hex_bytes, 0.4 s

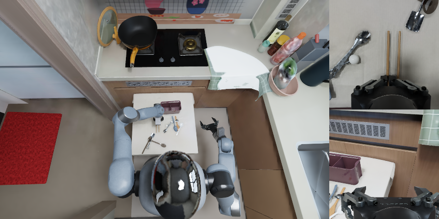R 352 1214 371, -24 56 79, 96 0 29, 103. L -46 1402 398, 1 100 0, -100 1 -4, 5. Camera 1416, 1 94 35, 100 -1 0

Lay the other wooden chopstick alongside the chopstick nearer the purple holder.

8008008008008008000007FD8047FF7FE7FF803FFF
